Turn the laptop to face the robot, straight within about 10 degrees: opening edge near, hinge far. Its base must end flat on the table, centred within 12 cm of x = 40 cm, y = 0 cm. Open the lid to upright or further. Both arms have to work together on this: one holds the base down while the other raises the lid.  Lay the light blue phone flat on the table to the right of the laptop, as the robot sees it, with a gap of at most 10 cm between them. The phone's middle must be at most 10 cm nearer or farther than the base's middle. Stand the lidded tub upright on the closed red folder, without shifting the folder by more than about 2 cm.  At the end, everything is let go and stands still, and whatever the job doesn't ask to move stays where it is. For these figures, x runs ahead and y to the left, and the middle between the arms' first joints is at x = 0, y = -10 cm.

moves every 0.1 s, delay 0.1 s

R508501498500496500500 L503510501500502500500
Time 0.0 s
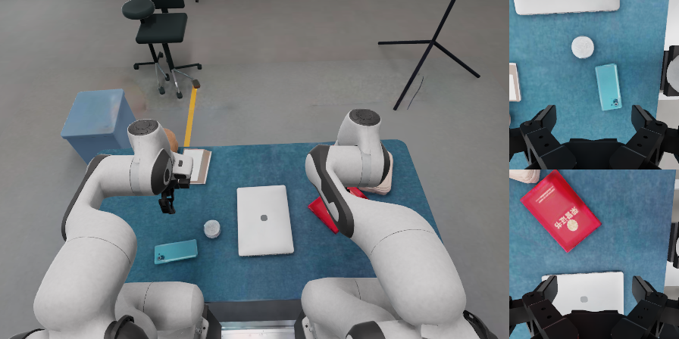C556 R560715373499600502500502400085e559632253 L432719367498600496501496400085e434631253

R516503495500491500500 L506520502500504500500
R537506489500482500500 L514544505501509499500
R550508484500475500500 L519559507501512499500
R559509482500472500500 L522569507501513499500
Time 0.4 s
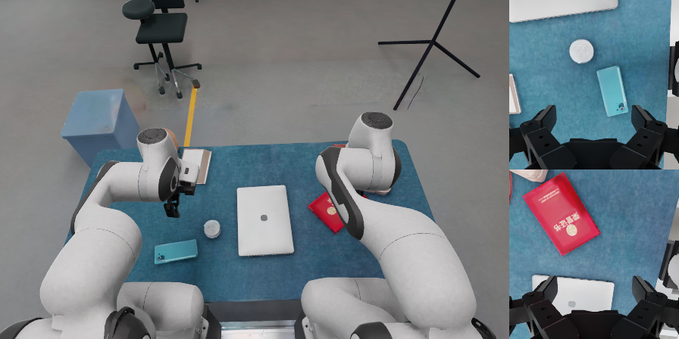C556 R573717369499600501525501403085e561632251 L437735369499600497488497401085e433628261

R559509482500470499500 L521567508501513499500
R559509483500469499500 L521565509502513499500
R560510482499469500500 L521567508502513499500
R558509483499471500500 L521566507501513499500
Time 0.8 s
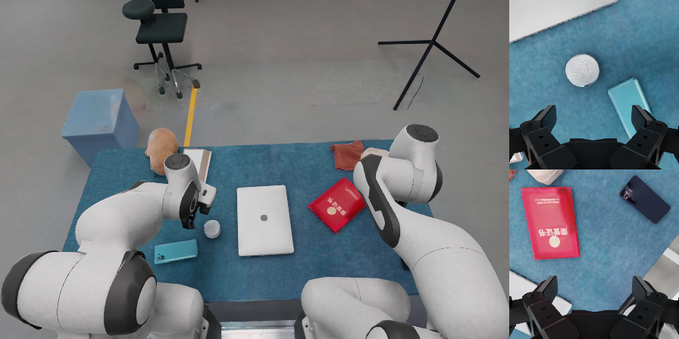C556 R599721362499600501567501426085e565634249 L446763371499600499467499405085e434625285

R555508485499473499500 L520564508501513499500
R538506491500481500500 L514545508501509499500
R524504495500488500500 L510529506501505499500
R509502499500494499500 L503508503
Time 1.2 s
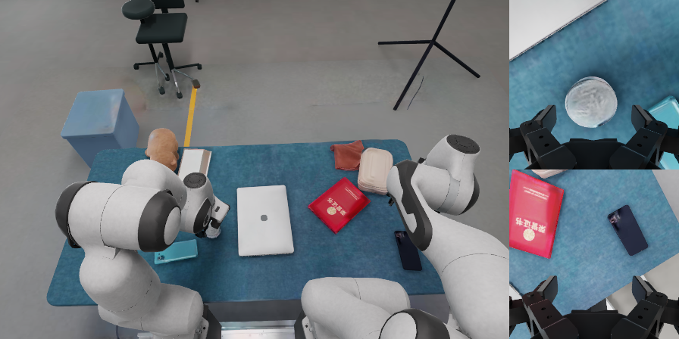C556 R616723358499600500586501449085e569634250 L452784374500600500454500411085e438627311

R503501500 L501502501
hold
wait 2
L499506500
L498512500
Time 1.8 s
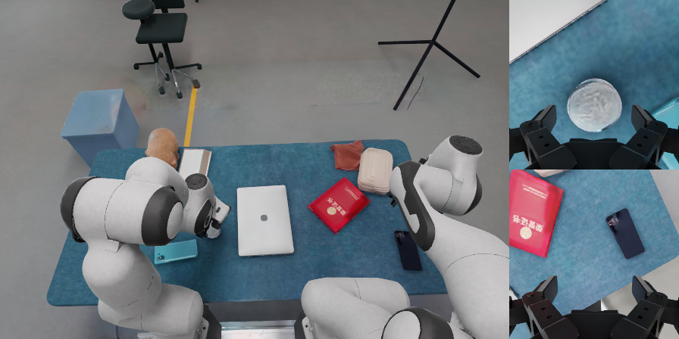C556 R617723358500600500586500450085e570634250 L452784374500600500454500411085e439629315

L498516501
L499515502
L500511502
L500509500
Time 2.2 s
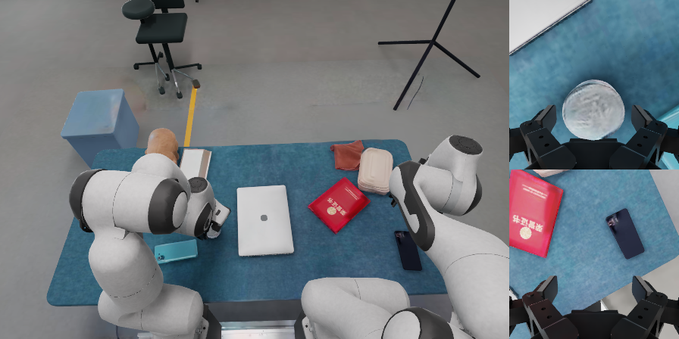C556 R617723358500600500586500450085e570634250 L452790374500600500454500411085e439631320

L501506500500500500460
L501503501500500500460
L500501501500500500464
L500501500500500500473
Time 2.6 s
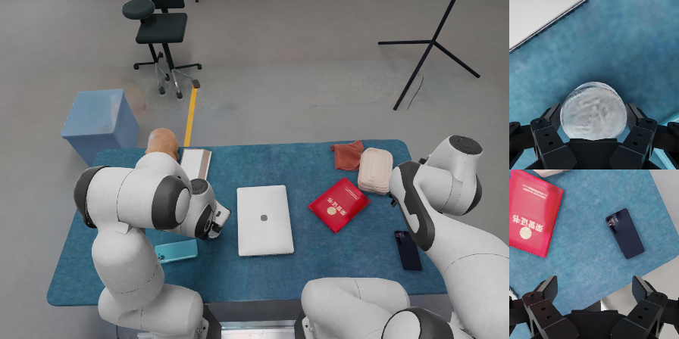C556 R617723358500600500586500450085e570634250 L452792374500600500454500411065e440632322

L500501500500500501480
L500501500500500501480
L500501500500500500480
hold
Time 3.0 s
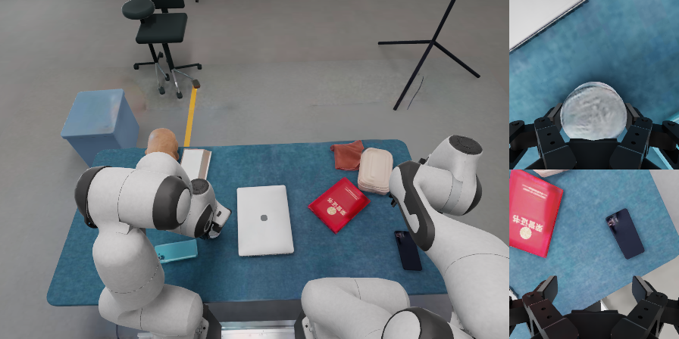C556 R617723358500600500586500450085e570634250 L452792374500600500454500411064e440632322

L500492500
L500482500
L514468502500502500490
L529461504500504500490
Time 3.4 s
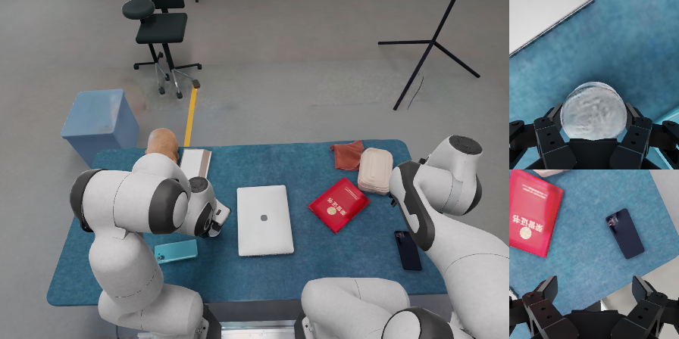C556 R617723358500600500586500450085e570634250 L453785375500600500453500412064e440630318

L551476508499507500490
L562493510499509500490
L566504513500509500490
L563501514500508500490
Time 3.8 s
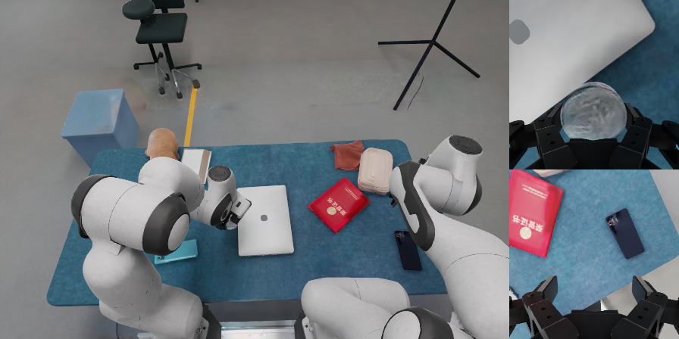C556 R617723358500600500586500450085e570634250 L478780379501600500442500419064e444629314

L561497514500509501490
L562497513500509501490
L563500513500509501490
L562499513500509501490
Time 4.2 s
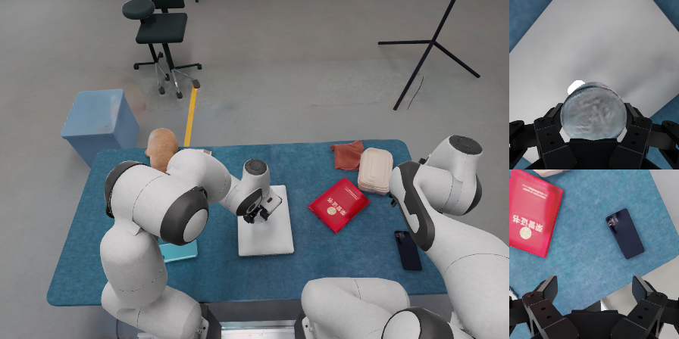C556 R617723358500600500586500450085e570634250 L505780385500600500430500428064e453635323

L563498514500508501490
L564498514500509500490
L563499514500509500490
L562499515500509501490
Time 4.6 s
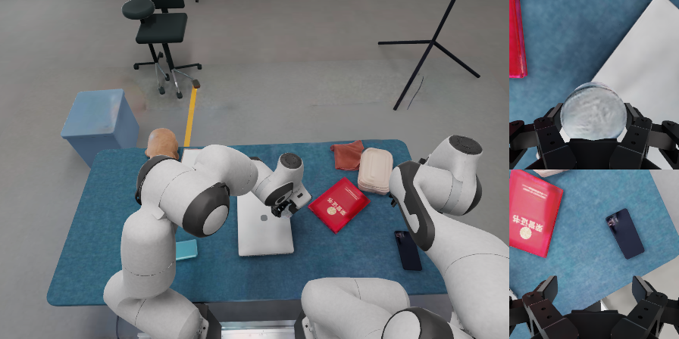C556 R617723358500600500586500450085e570634250 L532780391501600500421501438064e463644331

L563498514500509501490
L565497514500509501490
L563499514501509501490
L563501515501510501490
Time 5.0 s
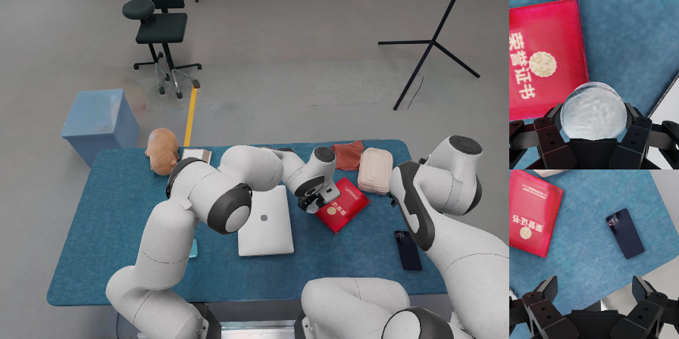C556 R617723358500600500586500450085e570634250 L559780397500600500413500450064e475658337

L562503513500509501490
L560504514500508501490
L543503512500506501490
L528501508500504500490
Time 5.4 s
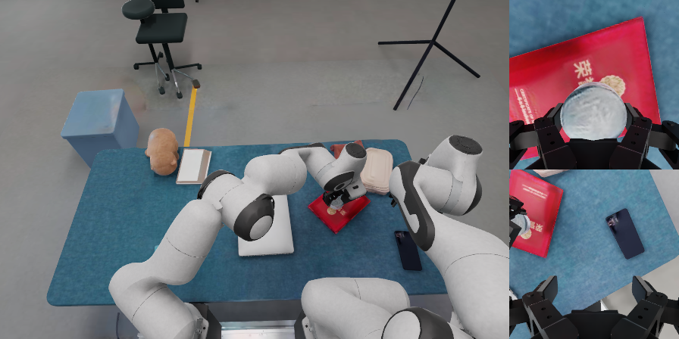C556 R617723358500600500586500450085e570634250 L582784401500600500408500461064e487675341

L510497505
L502495502
L499496499
L500496500
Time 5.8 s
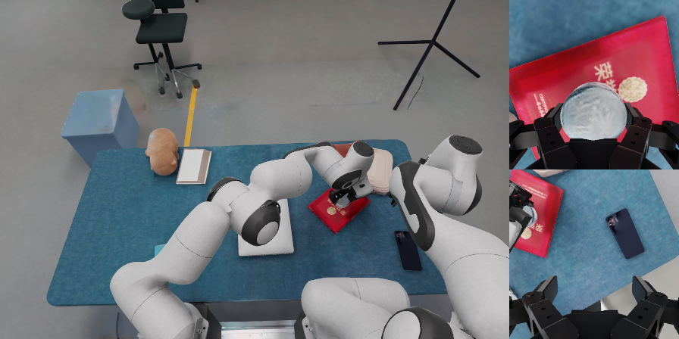C556 R617723358500600500586500450085e570634250 L584784402500600499407500462064e490682341

L501496501
L501496500
L500497500
hold
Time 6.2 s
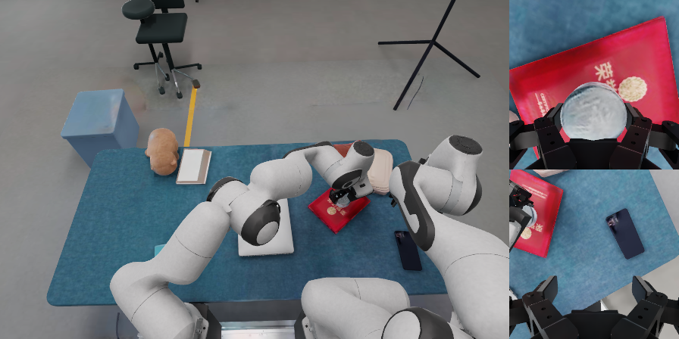C556 R617723358500600500586500450085e570634250 L585783403500600500407500462064e490682341

hold
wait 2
L500507500
L500515500
L501518500
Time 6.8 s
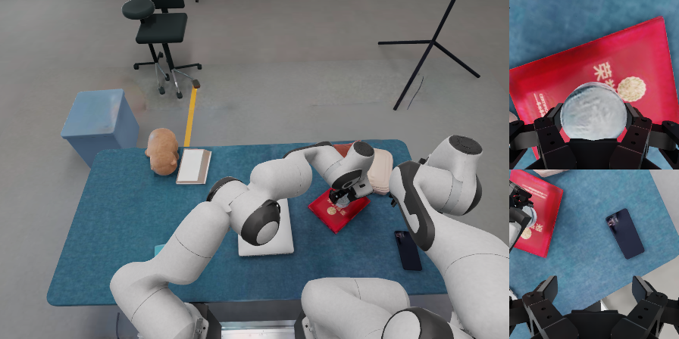C556 R617724358500600500586500450085e570634250 L584786402500600499407499463064e490682341

L502515501
L502505501501500500521
L501503501501500500521
L501503501501500500521
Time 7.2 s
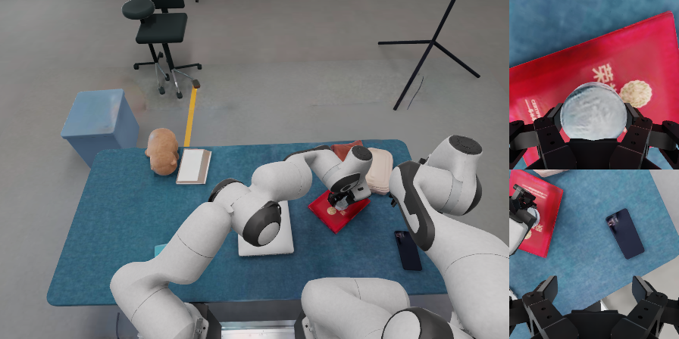C556 R617724358500600500586500450085e570634250 L584789402500600500407500463072e490684341

L501502501500500500512
hold
hold
hold
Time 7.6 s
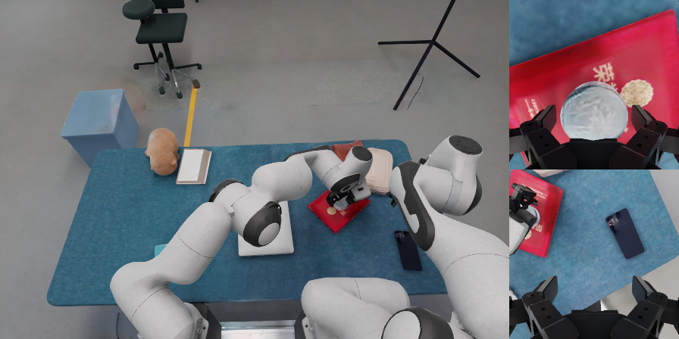C556 R617724358500600500586500450085e570634250 L584789403500600500407500463085e491685341

hold
hold
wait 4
R492503502500499500460 L500490500
R484507503500498500460 L500480500
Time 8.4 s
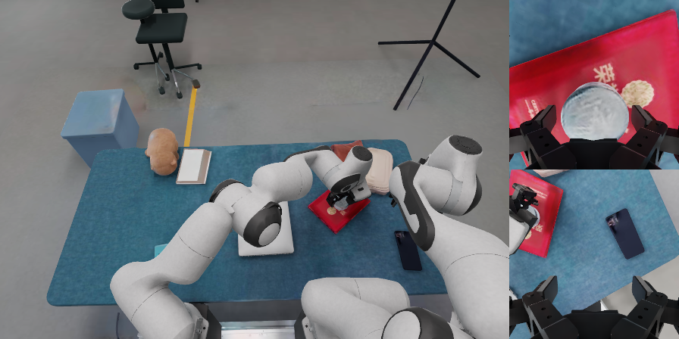C556 R616724358500600500587500450082e570634250 L585789403500600500407500463085e490682341

R464516506501495500460 L482468503499492501500
R451521507502493500460 L463465505497485502500
R442525508502493500460 L441478510495479503500
R442525509501493500460 L433492510494474503500
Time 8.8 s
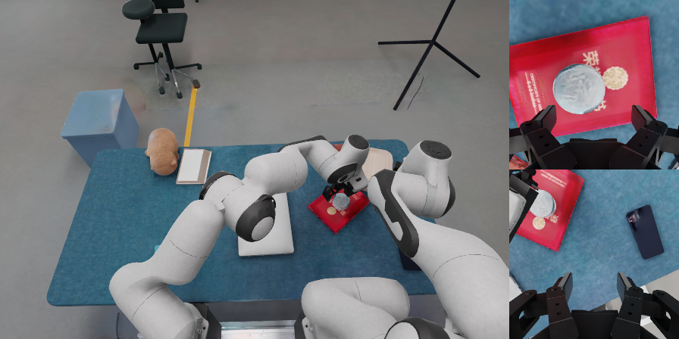C556 R597733361501600501591500459042e571635249 L571775406498600496417495444085e483671341

R442525509501493500460 L432501509495473504500
R442525509502493500468 L434498509495473503500
R443526509502492500478 L435493509495473503500
R443526510501492500488 L433495509495474503500
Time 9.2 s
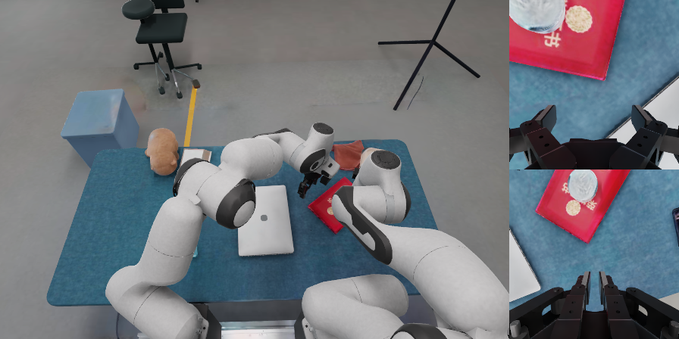C556 R573743363500600504596501470002e574634253 L542775410496599485448485416085e471659342

R443526508501493500500 L434497509495474503500
R443527506501493500500 L436496509495473503500
R443528500501492500500 L437495509495474503500
R443528497501492499499 L438496508495475504500
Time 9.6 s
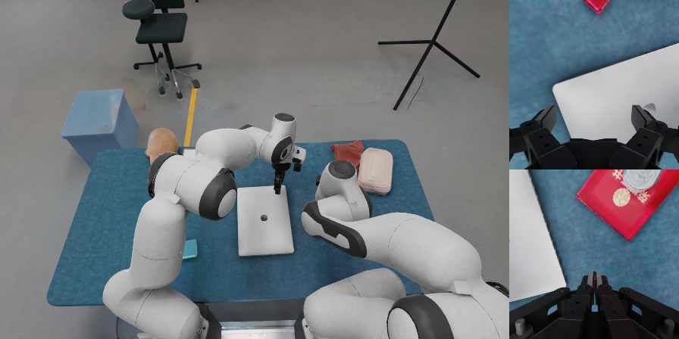C556 R548755365500600505598501483001e574628266 L513773414499597476487476404085e460651342

R445528488502493500499 L456497505496483503500
R447528481502493500499 L473498502498490501500
R452530472501492500499 L493499498499495501500
R454531469501492500499 L498500498
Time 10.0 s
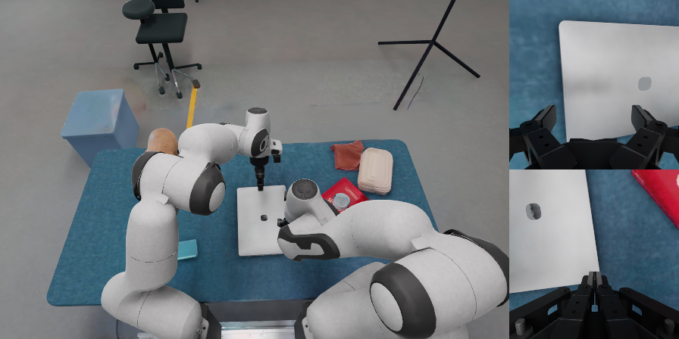C556 R526767356500600506600500495001e569625283 L500772415502596472506472404085e455648341

R460535469502493500499e499501564
R459541466503492500499e454500558
R465538470502493500499e434500545
R478525484501497500499
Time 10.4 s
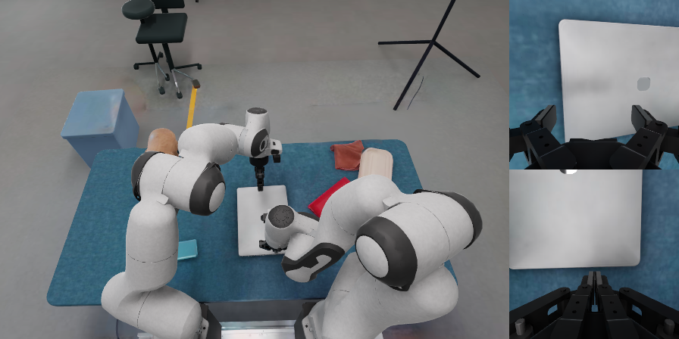C556 R511782342500600508600500506001e563625300 L500772415502596472506472404085e455648341

R496503505
R501498502
R501499498
hold
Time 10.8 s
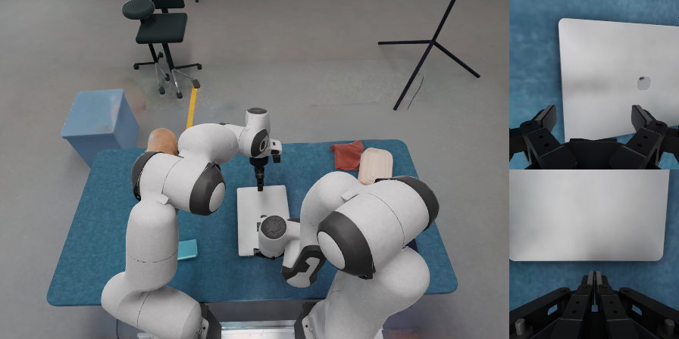C556 R510783343499600509600500506001e552625305 L500772415501596472506472404085e455648341

hold
hold
hold
hold
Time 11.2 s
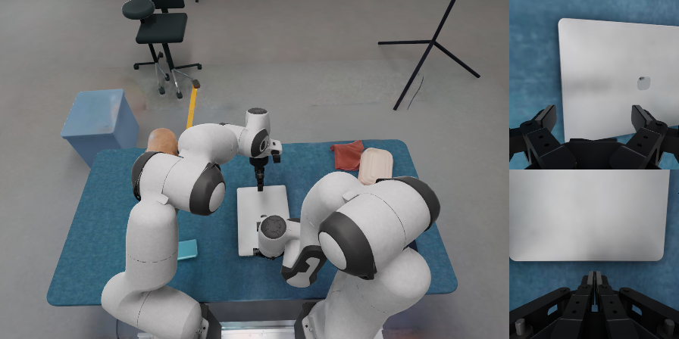C556 R510783343500600509600500506001e551625305 L500772415501596472506472404085e455648341

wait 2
R499504500 L499508500
R498508499 L499516500
R498512500 L499532500
R498512502 L499540500
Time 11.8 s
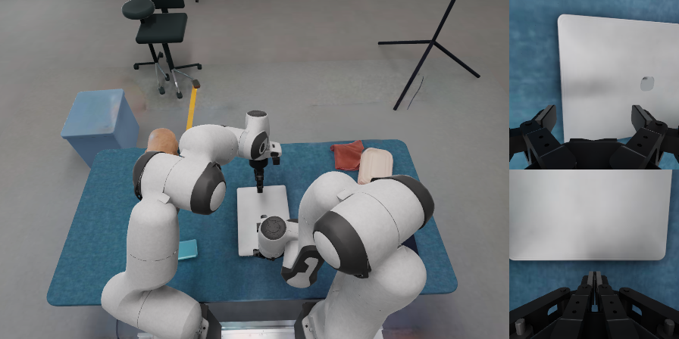C556 R509785342500600509600500506001e548626306 L500779415501596472506472404085e456651343

R498510503 L500533500
R499509502 L500520500
R499507501 L501508500
R499506501 L501507499
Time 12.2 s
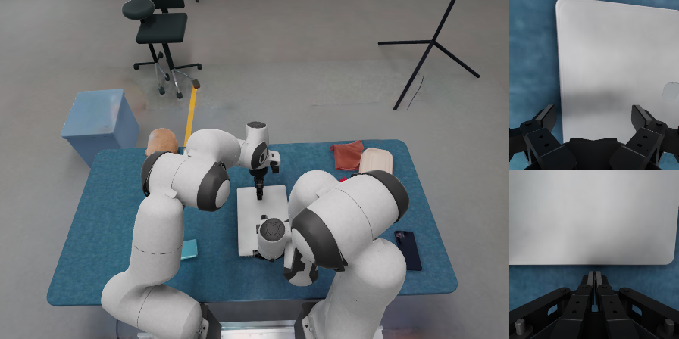C556 R509789343500600509600500506001e540628309 L499789414501596472506472404085e457655347

R499503501 L501506500
L500502500
hold
hold
